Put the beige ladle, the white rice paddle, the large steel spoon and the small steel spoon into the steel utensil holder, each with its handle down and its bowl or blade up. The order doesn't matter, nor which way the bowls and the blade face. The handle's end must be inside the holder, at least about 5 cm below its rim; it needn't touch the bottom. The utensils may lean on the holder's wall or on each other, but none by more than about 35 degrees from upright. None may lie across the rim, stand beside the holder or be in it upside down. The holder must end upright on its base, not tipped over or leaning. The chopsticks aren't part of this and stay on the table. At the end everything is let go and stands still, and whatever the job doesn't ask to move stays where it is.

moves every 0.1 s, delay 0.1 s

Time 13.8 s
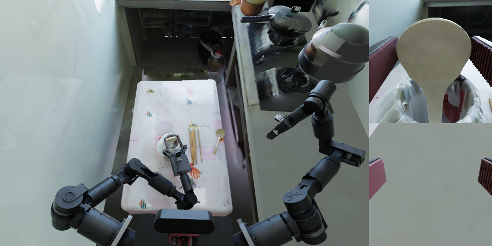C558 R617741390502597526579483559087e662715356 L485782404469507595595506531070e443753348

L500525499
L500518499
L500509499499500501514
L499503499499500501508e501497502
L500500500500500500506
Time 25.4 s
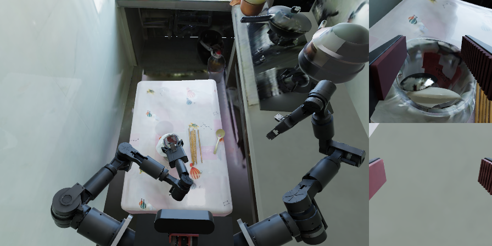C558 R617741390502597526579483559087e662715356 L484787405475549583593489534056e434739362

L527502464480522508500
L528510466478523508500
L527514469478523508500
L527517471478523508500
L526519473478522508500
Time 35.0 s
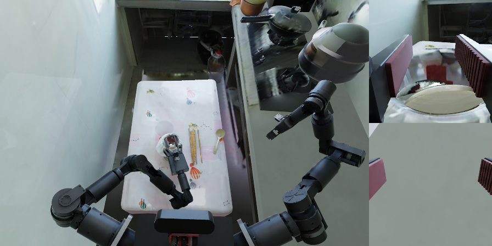C558 R617741390502597526579483559087e662715356 L482792410470505595595505530045e450741351

L500488497
L501476495
L482467494
L462464493
L443473497e451495531
L434484499e442503528
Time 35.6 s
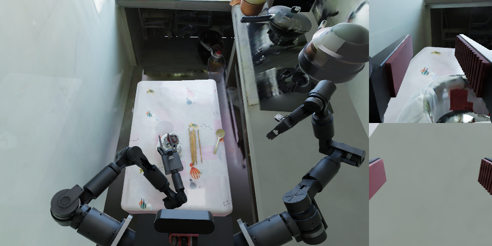C558 R617741390502597526579483559087e662715356 L472779407470505595595506530045e443736359

L433494500
L432498501
L450500501
L464501501e461511503
L482500500e475511500
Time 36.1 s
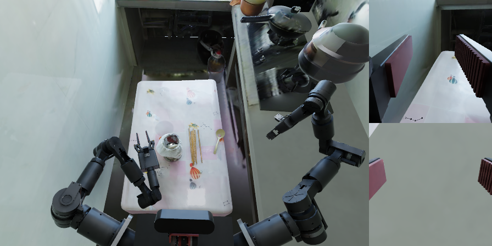C558 R617741390502597526579483559087e662715356 L443776408470505595595506530045e418736369

L493502499
hold
hold
R498500501e499500501
R491501503498501503500e497501502
R482503506496503506500e493502504
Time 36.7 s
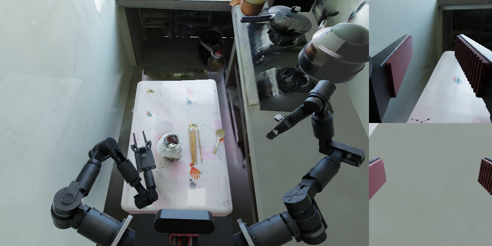C558 R616741391501597525580484558087e661715356 L439776408470505595595506530045e413739369

R474504509494504509500e489503506
R465505512492505511500e485503508
R458507514491506511500e481502510
R454508516490507511500e478500511
R450510517488509510500e475499512
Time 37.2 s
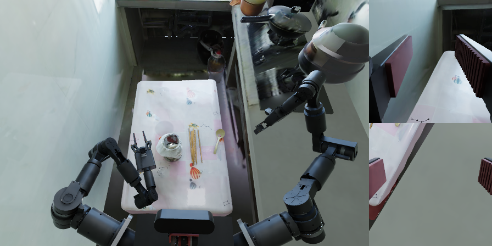C558 R600744397486598513586505551087e655716360 L439776408470505595595506530045e413739369

R448513519487511509500e472496512
R447516520488512507500e470494512
R448519521489512504500e468491512
R451522521489513501500e466487512
R457525522491515498500e465484510
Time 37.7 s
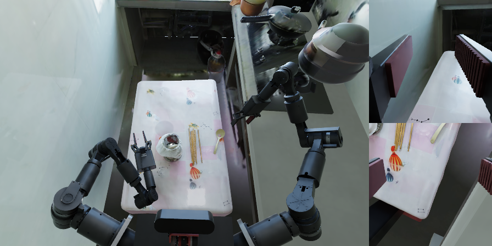C558 R574752408474597497593526527087e641713366 L439776408470505595595506530045e413739369

R464527525494515495500e466482509
R473527527496515493500e466480507
R483525528498516491500e468479505
R491522530501516490500e470478503
R499517533504515490500e474478501
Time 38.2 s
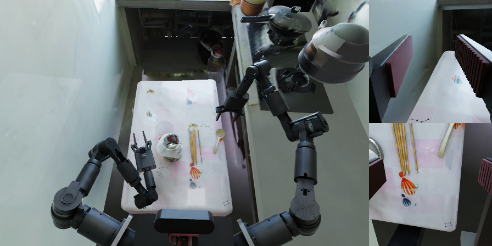C558 R560767424485599496599515493087e623703370 L439776408470505595595506530045e413739369

R506511535506514490500e476478499
R512505534507513491500e479479498
R514500531507511492500e483482498
R514497527507509493500e485485498
R510496520506507495500e489489498
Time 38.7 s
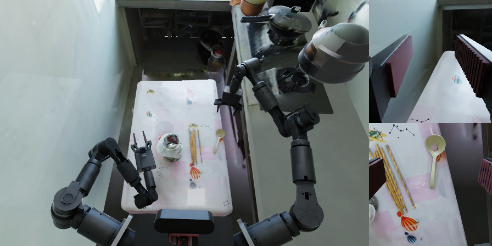C558 R565770439499600508596503473087e614694370 L439776408470505595595506530045e413739369

R507497512503504497500e494493499
R503499504e496497499
hold
hold
hold
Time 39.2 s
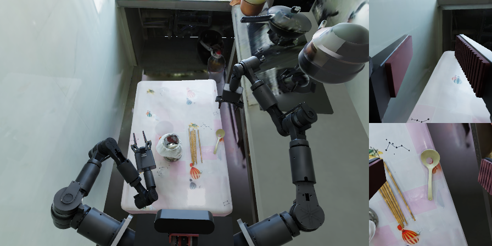C558 R568769444504599511595500468087e611692370 L439776408470505595595506530045e413739369

hold
R500513501
R501526501
R502546501
R502560501
R504568500500500500492
R503569499500500500492
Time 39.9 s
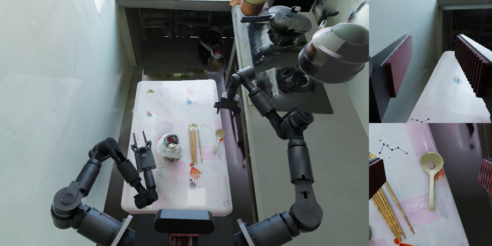C558 R568789445503599512595501468087e613701371 L439776408470505595595506530045e413739369

R503567498499500499493
R502564498
R501549497
R501534496
R500517498
